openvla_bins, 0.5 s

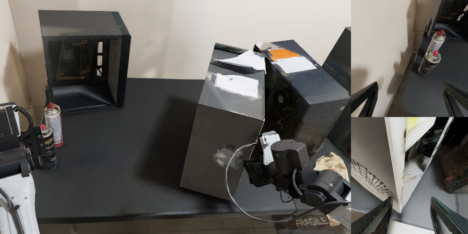R 226 126 848, -27 -16 95, 95 -20 23, 54. L -398 61 724, -45 -11 89, 88 -22 42, 91. Camera 862, 15 -72 -68

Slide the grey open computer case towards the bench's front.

132 132 131 126 133 125 138 128 128 128 128 128 128 238
